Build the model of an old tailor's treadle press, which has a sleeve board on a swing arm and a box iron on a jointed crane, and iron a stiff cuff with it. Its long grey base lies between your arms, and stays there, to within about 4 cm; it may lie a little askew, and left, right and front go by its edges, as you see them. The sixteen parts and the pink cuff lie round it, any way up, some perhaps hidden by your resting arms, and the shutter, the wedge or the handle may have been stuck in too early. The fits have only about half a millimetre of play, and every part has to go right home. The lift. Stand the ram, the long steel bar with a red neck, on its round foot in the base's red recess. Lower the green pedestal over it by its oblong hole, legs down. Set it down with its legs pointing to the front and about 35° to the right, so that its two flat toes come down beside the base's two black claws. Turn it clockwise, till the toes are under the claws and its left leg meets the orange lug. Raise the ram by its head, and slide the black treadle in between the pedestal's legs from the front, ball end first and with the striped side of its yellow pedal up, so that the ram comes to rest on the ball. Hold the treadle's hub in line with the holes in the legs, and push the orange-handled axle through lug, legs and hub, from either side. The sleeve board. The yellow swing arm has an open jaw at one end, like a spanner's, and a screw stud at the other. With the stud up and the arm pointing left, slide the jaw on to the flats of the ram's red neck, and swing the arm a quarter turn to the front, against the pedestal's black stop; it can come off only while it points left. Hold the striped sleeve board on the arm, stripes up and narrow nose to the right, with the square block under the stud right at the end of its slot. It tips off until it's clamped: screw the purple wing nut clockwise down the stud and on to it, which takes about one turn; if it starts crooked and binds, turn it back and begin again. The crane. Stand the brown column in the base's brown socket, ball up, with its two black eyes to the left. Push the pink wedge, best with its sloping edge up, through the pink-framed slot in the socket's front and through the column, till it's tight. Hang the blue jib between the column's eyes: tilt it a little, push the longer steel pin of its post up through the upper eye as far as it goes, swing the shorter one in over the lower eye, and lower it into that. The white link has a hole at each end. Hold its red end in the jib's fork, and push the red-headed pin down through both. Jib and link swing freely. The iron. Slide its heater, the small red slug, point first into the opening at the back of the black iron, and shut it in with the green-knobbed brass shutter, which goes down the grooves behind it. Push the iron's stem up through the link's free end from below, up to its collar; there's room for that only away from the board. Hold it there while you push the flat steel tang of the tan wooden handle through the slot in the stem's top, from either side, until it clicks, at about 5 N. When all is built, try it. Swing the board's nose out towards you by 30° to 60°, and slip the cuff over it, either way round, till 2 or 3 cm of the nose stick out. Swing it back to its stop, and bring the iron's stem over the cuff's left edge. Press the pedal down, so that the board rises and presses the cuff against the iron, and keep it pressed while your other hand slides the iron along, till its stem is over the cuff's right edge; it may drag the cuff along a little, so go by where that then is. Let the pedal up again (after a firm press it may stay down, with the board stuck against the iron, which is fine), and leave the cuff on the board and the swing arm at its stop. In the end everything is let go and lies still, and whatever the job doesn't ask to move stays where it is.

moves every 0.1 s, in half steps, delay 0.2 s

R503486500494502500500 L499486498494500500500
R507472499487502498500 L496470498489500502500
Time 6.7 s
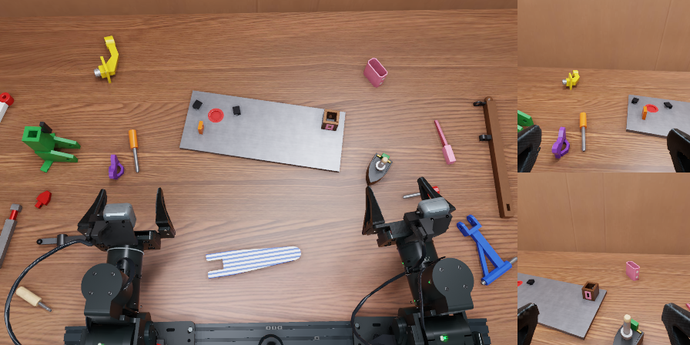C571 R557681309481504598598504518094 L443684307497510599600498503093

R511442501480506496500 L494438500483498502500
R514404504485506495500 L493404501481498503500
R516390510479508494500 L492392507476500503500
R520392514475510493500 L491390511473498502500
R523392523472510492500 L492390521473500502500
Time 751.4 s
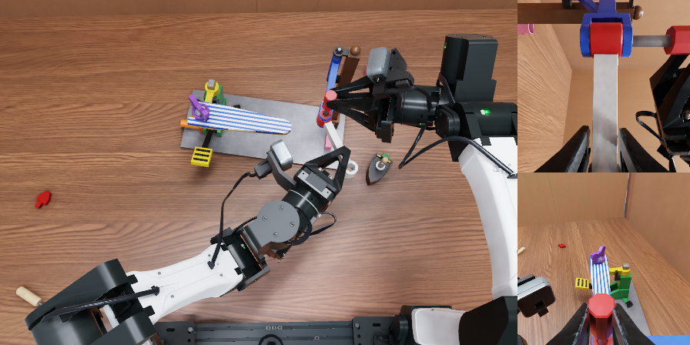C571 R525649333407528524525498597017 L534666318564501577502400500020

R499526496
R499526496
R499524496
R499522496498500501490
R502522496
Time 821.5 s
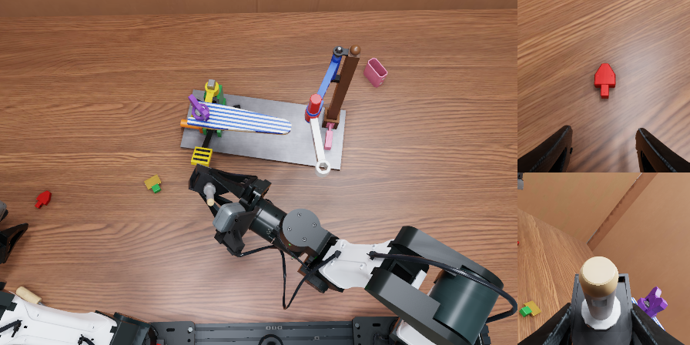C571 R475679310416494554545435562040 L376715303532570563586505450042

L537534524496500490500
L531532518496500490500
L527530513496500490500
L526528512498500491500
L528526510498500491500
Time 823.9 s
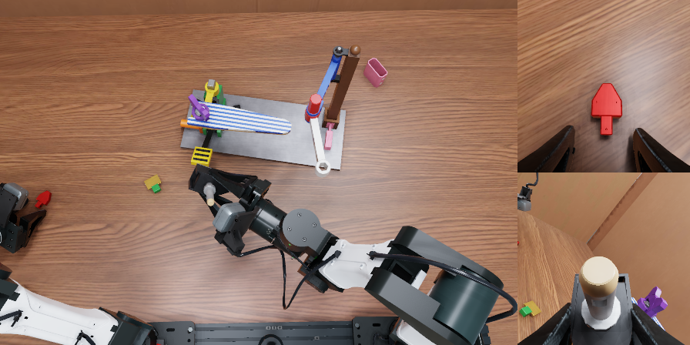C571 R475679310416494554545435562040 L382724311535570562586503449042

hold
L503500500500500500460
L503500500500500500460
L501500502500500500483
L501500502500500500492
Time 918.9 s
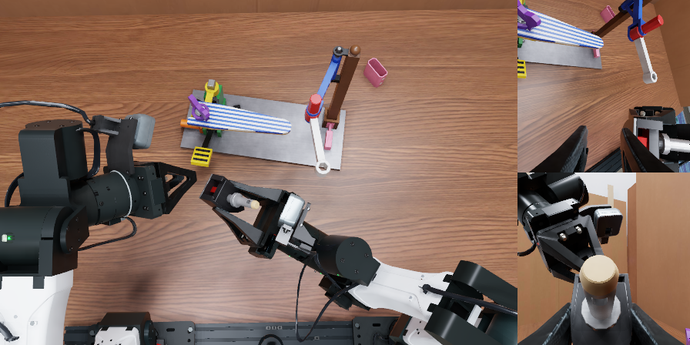C571 R485651295418459539543499590040 L473648302566562543574437476023

R500516497 L515456492515510490500
R500516497 L515456492514510488500
R500516497 L516456494514510488500
R500516497 L517456493514510488500
R500516497 L517456493514510488500
R500516497 L517456493514510488500
R500516497 L517456493514510488500
R500514497 L517456493514510488500
R500514497 L516462491512510487500
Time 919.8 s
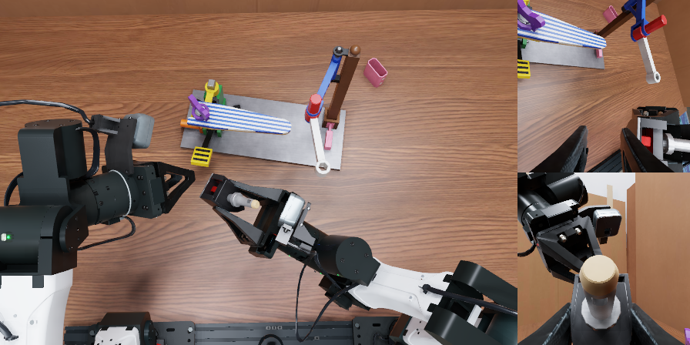C571 R485651295418459539543500590040 L473648303565562544575439475023

R500512497 L516464491511510488500
R500508497 L518464490511510488500
R499506498 L518464490511510488500
R499504498 L518464490511510488500
R499504498 L518464490511510488500
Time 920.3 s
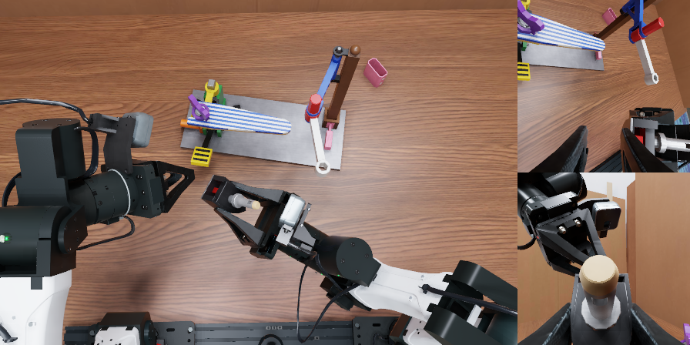C571 R485652295417460540544500590040 L473648303565562544575439475023

R499504498 L518464490511510488500
R499504498 L516468491509510489500
R499504498 L513478494508508491500
L510488496505506493500
L506494498502504496500
L505496496
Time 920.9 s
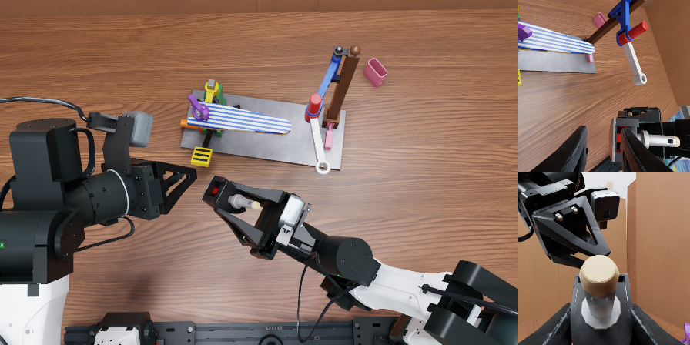C571 R485652295417460540543500590040 L474643302569557545572437470023

L503498497
L504498499
L504498499
L502500499499502498536
L501502502497500500536
L500502503498500501517
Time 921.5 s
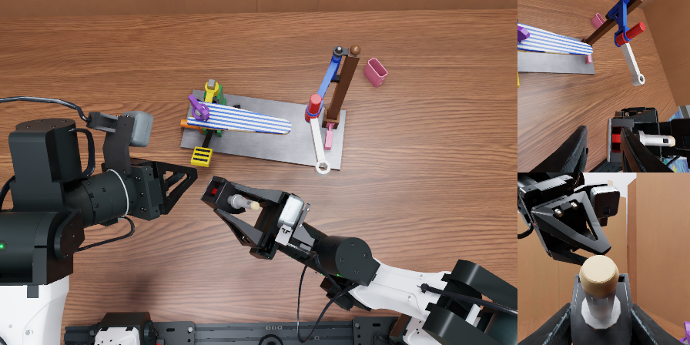C571 R485653295417461540543500590040 L474643302569557545572437470042

hold
L490498498
L481492493
L474484488
L474478486
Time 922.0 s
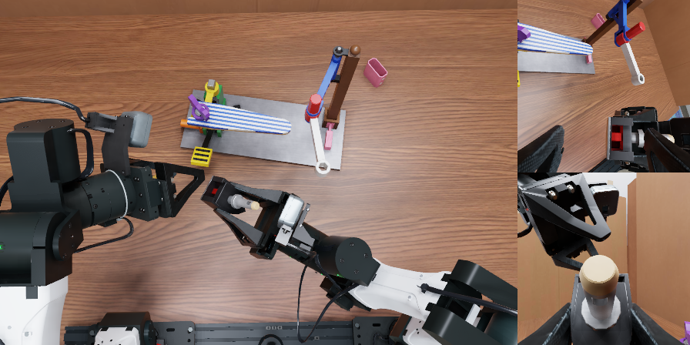C571 R485653295417461540543500590040 L473643301568558545573437471058

L475486490502504499500
L475496495503506500500
L476526513492500507500
L478552527485496513500
L479574534479490518500
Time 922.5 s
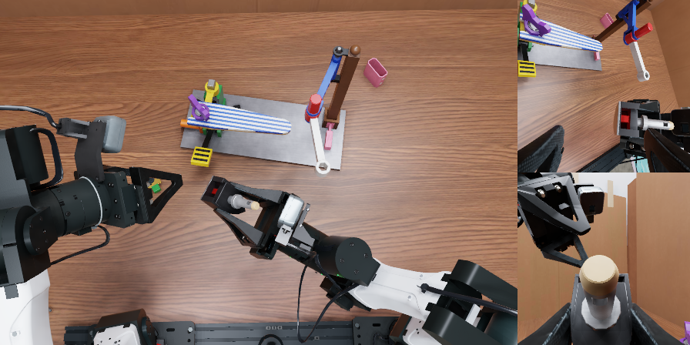C571 R485653295417461540543500590040 L466641299566560545574438475058

L478592535474484522500
L481598530470482521500
L480602528470478521500
L478606530472476522500
L479602524473476521500
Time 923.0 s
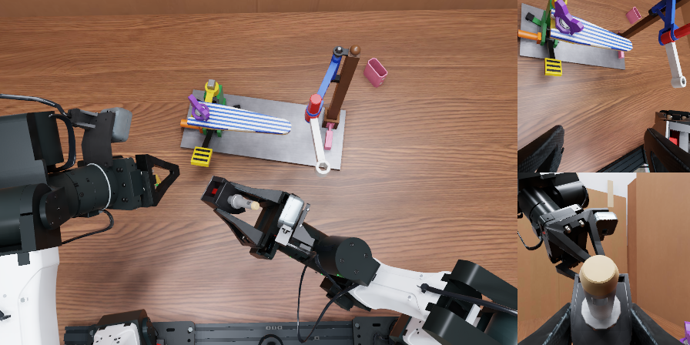C571 R485653295417461540543500590040 L463654307554571545583447484058

L479604521473474521500
L477608520474472522500
L479602516476472521500
L478604511477470525500
L476606513481468527500
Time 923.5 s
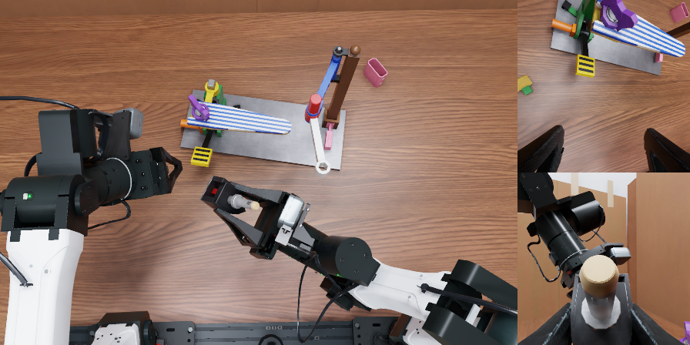C571 R485653295417461540543500590040 L460670313538582543591457500058

L477596507481472524500
L473600502483468526500
L471604504485466529500
L475590495487470525500
L469592492490466528500
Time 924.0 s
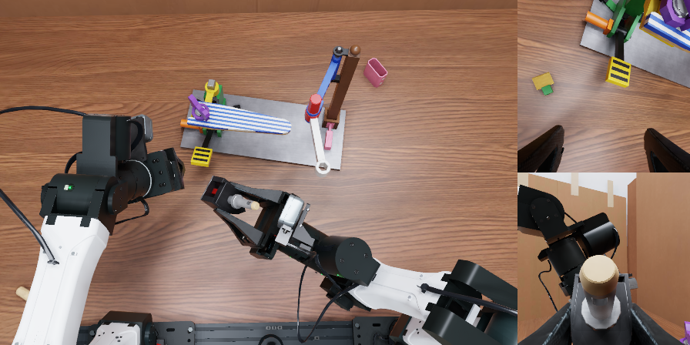C571 R485653295417461540543500590040 L458683317522587544594469513058

L468594494495464531500
L471578488493470525500
L467578481494468527500
L468568485502468527500
L470568481500470524500
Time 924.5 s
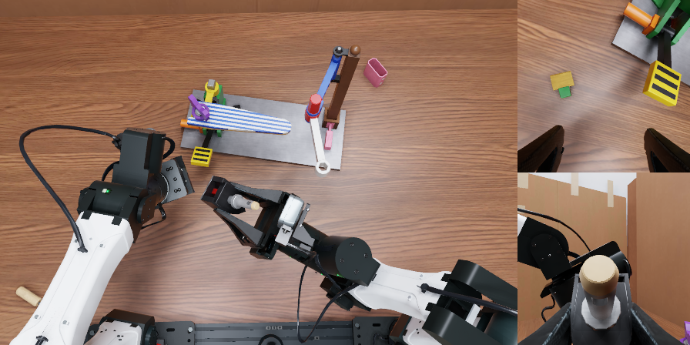C571 R485653295417461540543500590040 L455698318501588547594484530058

L466564476500470524500
L467554478504472523500
L470550478503476521500
L470544478502478520500
L474536480499482517500
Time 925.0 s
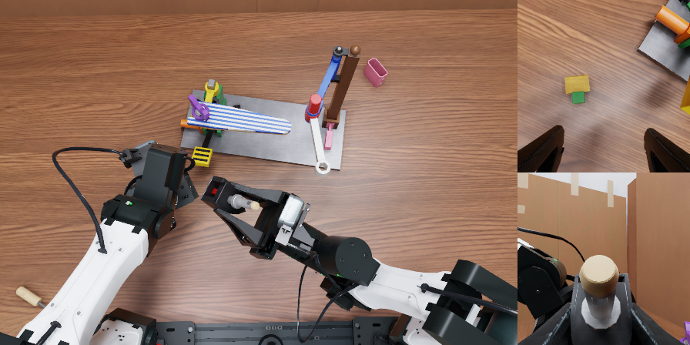C571 R485653295417461540543500590040 L453706317485585551591492541058

L477534480499486514500
L480532480501486513500
L479536476499488514500
L479536476499488514500
L480532477498490513500
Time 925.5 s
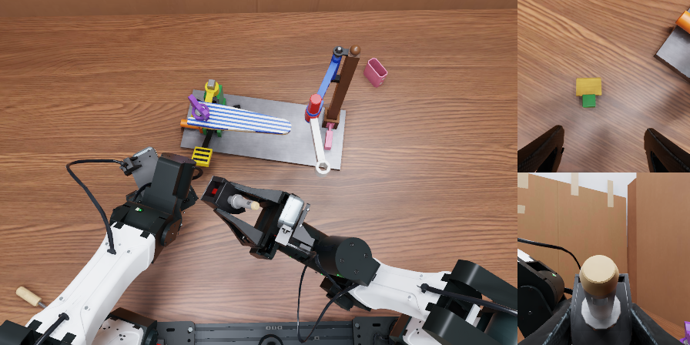C571 R485653295417461540543500590040 L451709316477582552588494547058

L483526480496492511500
L487522482497494508500
L488520484497494508500
L489522481495496507500
L489522481495496507500
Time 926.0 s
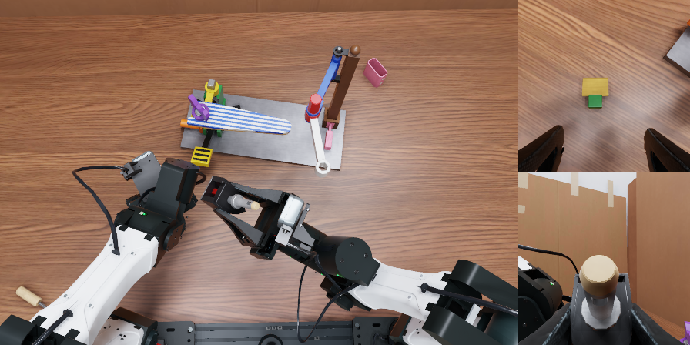C571 R485653295417461540543500590040 L450711316474581553587496550058

L489522481495496507500
L488520484495496507500
L488518484495496507500
L488518484495496507500
L490518485495496507500
L490518485495496507500
L490518485495496507500
L490518485495496507500
L490518485495496507500
L491518484495498507500
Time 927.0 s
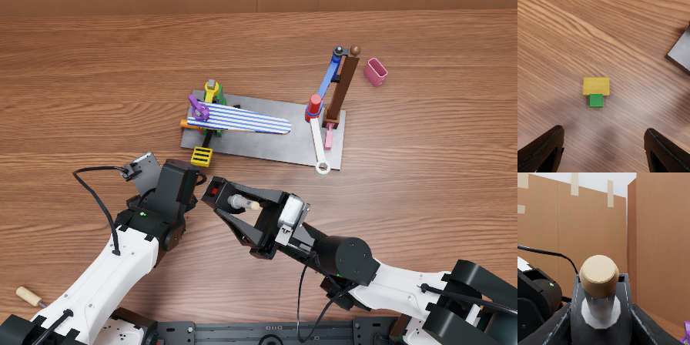C571 R485653295417461540543500590040 L449711315473581553586496550058

L494512490
L496506495
L497502497
hold
hold
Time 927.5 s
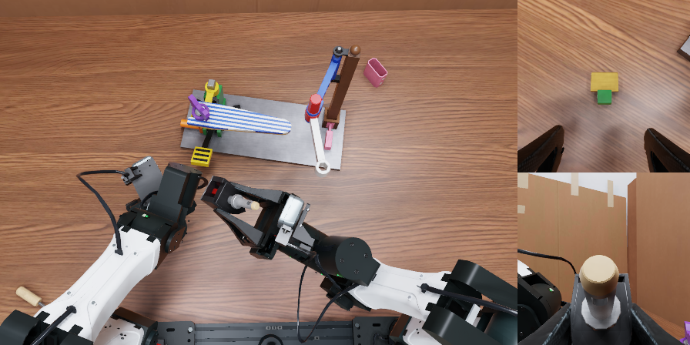C571 R485653295417461540543500590040 L448713314470581551586499551058

hold
L500504497
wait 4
L495516510500498500490
L490528519500498500490
L483538517497498500495
L481536514
L484530512
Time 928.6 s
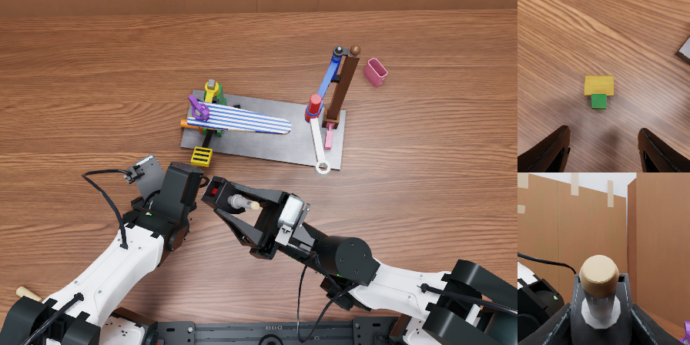C571 R485653295417461540543500590040 L448717316470580552585498552049

L489526509
L492522507496504498500
L494520508496504498500
L494516505
L494516505
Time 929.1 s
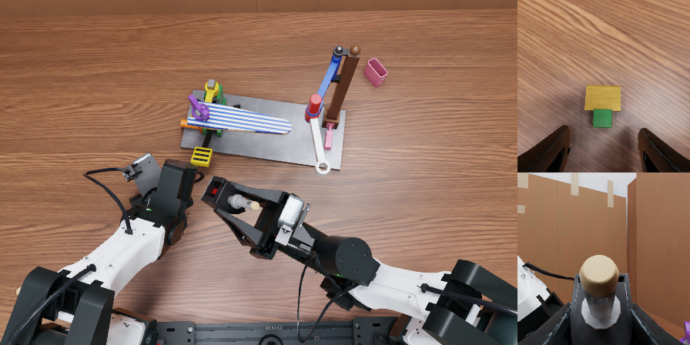C571 R485653295417461540543500590040 L446721319469580552585499553049

L495516507
L495516507
L495512504
L497508500
L497504500
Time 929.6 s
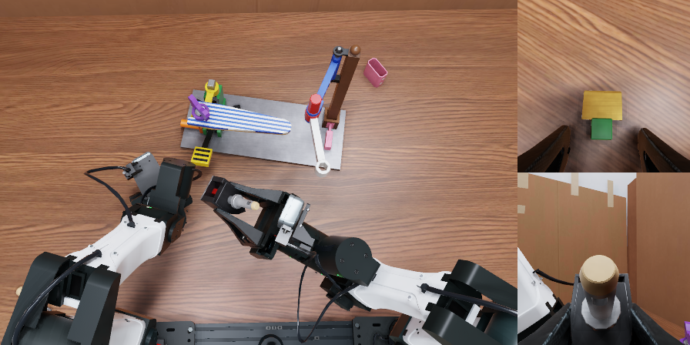C571 R485653295417461540543500590040 L445724320469580552585499553049

L497504500
hold
hold
hold
hold
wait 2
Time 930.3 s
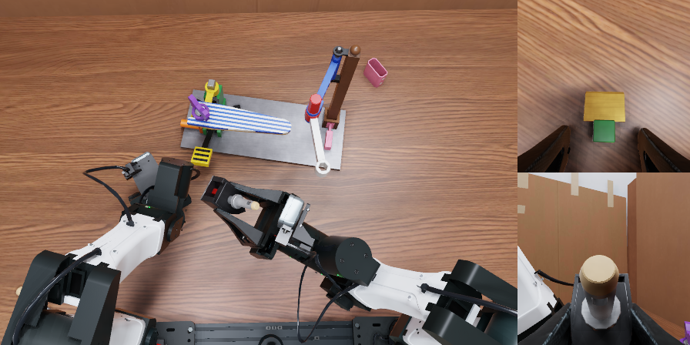C571 R485653295417461540543500590040 L444724320469580551585499552049

hold
hold
L500500500500500500460
L500500500500500500460
L500500500501500502472
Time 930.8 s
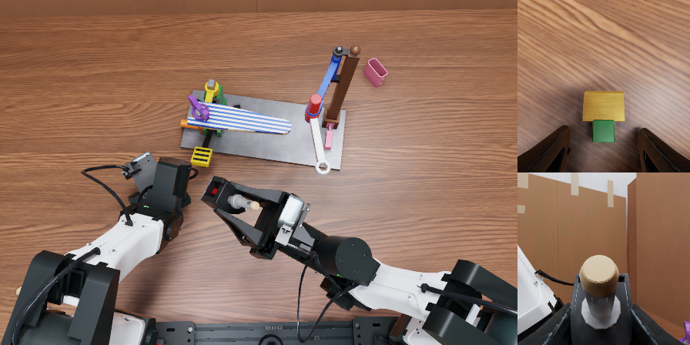C571 R485653295417461540543500590040 L445724320470581551586499551027

L500500500500500500485
L500500500500500500485
L500500500500500500485
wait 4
R506494498503500497490 L500482500
R509490495505500496490 L500462500
R514492495511502485490 L503438497
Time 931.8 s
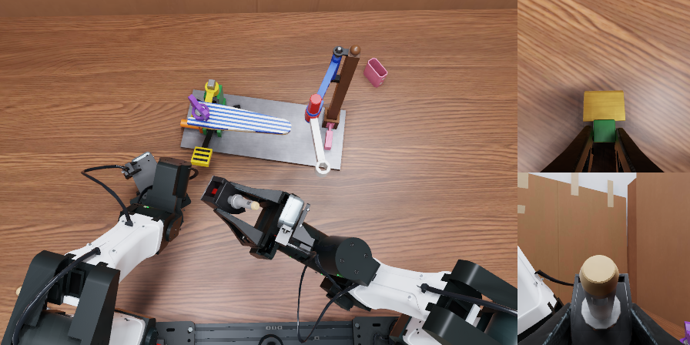C571 R485653295417461539543500590040 L445724320471581551586499551015

R517498498514504474490 L510416505507498496490
R510522505514506461490 L521398506515496484490
R493560514507508444490 L528394499517494474490
R480582520497506442490 L530414498516494473490
R479584521498506446490 L534418494515494468490
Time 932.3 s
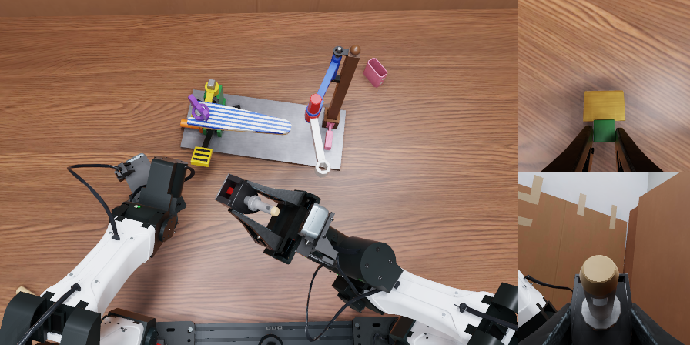C571 R491643292418455535546484587040 L444714314472584546585500552015

R477586525498506446490 L537416481511492467490
R474592531497508444490 L538410480512492465490
R467596535498508446490 L541404483515492463490
R461598540502508448490 L541406477512492463490
R456604544499508448490 L541410477510494462490
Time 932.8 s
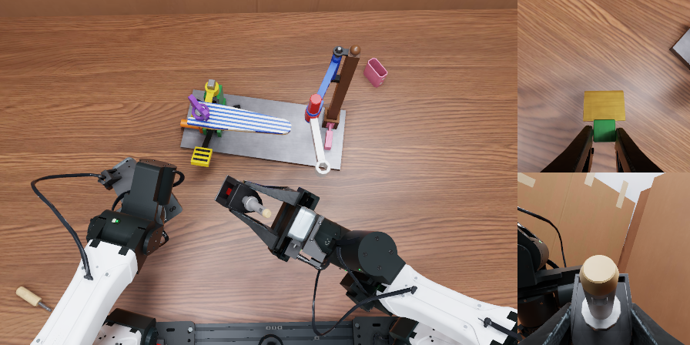C571 R491648294413467536546469583040 L447702308483587546582487556015

R448612550496508447490 L541406477508492461490
R446612550496508450490 L543404473507492459490
R450608549495506454490 L538414477507492462490
R453604544493506458490 L538412477507492459490
R455600542491504463490 L542410472501492456490
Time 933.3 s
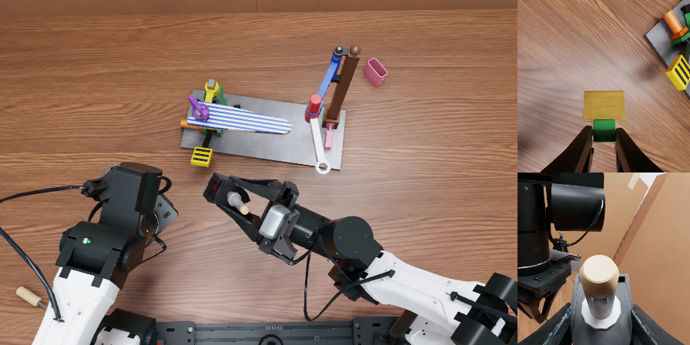C571 R484659299410478537543452577040 L453688300498589545575471560015

R462588536487504467490 L535424480502494463490
R468586530484504466490 L538426485503492460490
R470578529484504469490 L540428481497492457490
R468580530482504470490 L548426488495490451490
R467584532481504469490 L556428494495490449490
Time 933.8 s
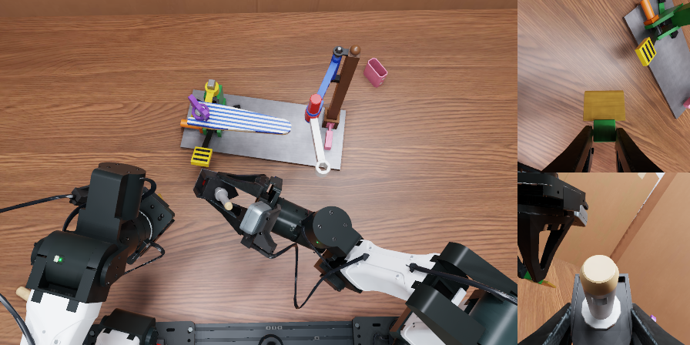C571 R480667303409482538541445573040 L458676296515589544564457564015

R470586532481504469490 L564442500491492450490
R471582531481504469490 L563458506488492452490
R476578527479504470490 L549468505488494462490
R480570523481504472490 L543474510492494467490
R483566520479504473490 L539476514496496471490
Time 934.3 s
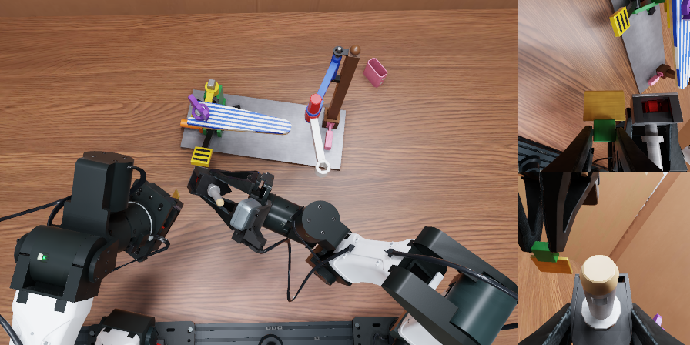C571 R476671306409485538539442572040 L467668296537584539546447571015

R483564520479504473490 L533478514496496474490
R483564520478504474490 L529484509496498477490
R482564516478502474490 L527488506497500481490
R481562514478500474490 L525492505497504484490
R481562511478498474490 L524500503497504487490
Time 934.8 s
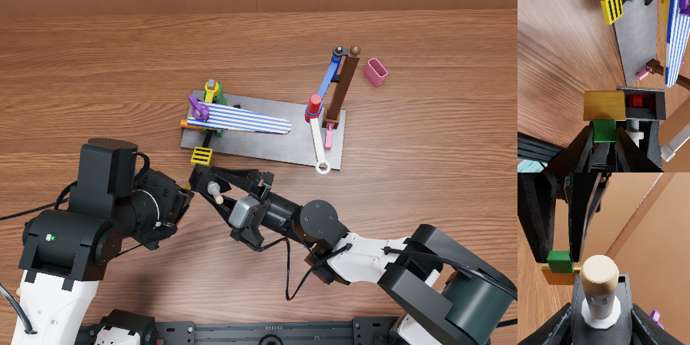C571 R477671308410485541542442570040 L471668300543581539537444574015

R479562510479496473490 L524502506497506487490
R480560507479496473490 L521504500495506488490
R477560504478494474490 L522502494495506488490
R476558503479494476490 L520500493496506490490
R476556503479494476490 L519500491496506490490
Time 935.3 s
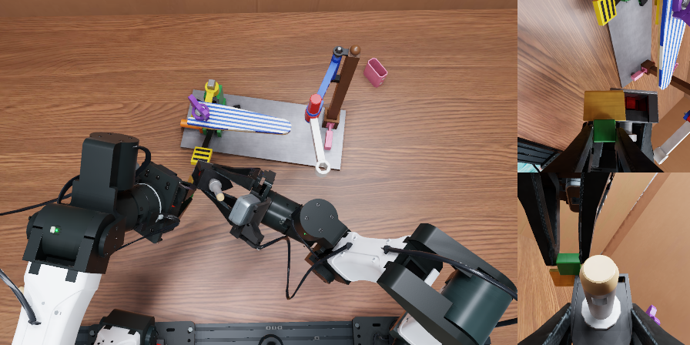C571 R477672309411486543543442570040 L471668302544580540536443574015

R477556501479494476490 L521498490496506490490
R477556501479492476490 L521498490496506490490
R477556501479492476490 L519498489496506490490
R476556500479492476490 L519498489495506491490
R476556500479492476490 L519498489495506491490
R476556500479492476490 L519498489495506491490
R476556500479492476490 L519498489496506490490
R476556500479492476490 L519498489496506490490
R476554500480494477490 L518496490496506490490
R482550500482494479490 L521494490496508490490
R482550500482494479490 L522492489496508490490
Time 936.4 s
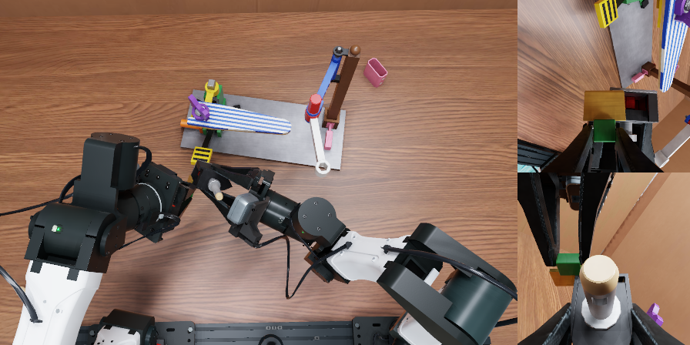C571 R477673309410487542542442570040 L471669302544581540536444575015

R482550500482494479490 L516490491496508490490
R482550500482494479490 L511486491498508489490
R482550500482494479490 L511484491498508489490
R483550499483496480490 L506482492499508490490
R484550500483496480490 L503478495499508493490
R486550502483498480490 L503478495500508494490
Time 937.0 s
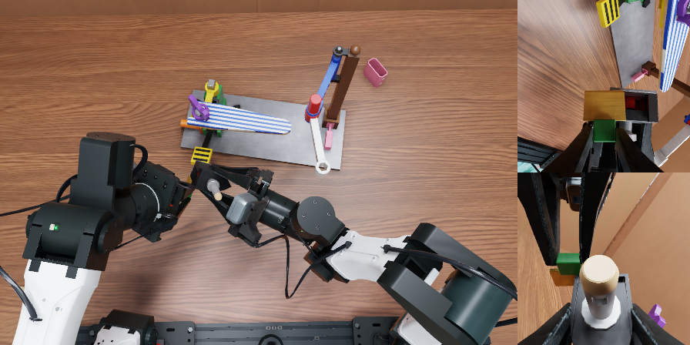C571 R476673309410488541540442571040 L470669302545580539534444575015

R486550505483498480490 L500474497503508495490
R487552506482498479490 L494472500505506496490
R487552506482500479490 L497474500505506496490
R490556506482500479490 L500476500506504498490
R491558508480502477490 L503478500506504498490
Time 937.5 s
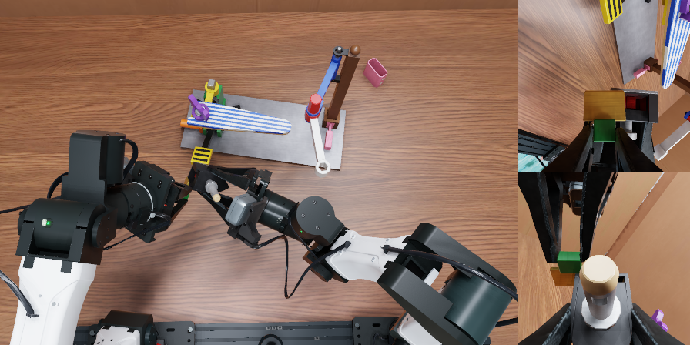C571 R476672308409487540540442571040 L469668301548580536535445576015

R491558508480502477490 L501478502506504498490
R491558508480502477490 L503478500506502498490
R491558508480502477490 L503478500506502498490
R491558508480502477490 L503480500
R491558508480502477490 L501478502
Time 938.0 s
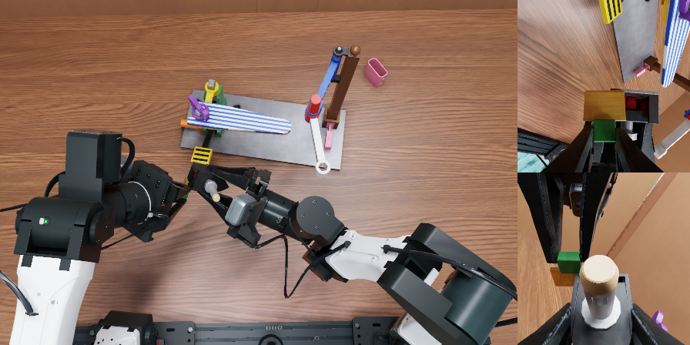C571 R475672308409486540540442571040 L469668301548580536535445576015

R491558508480502477490 L501478502
R494556508482502479490 L503478500506502498490
R497550505484502482490 L503480500506502498490
R500544506486502483490 L503480500
R500544506486502483490 L503480500
R500544506486502483490 L501480502
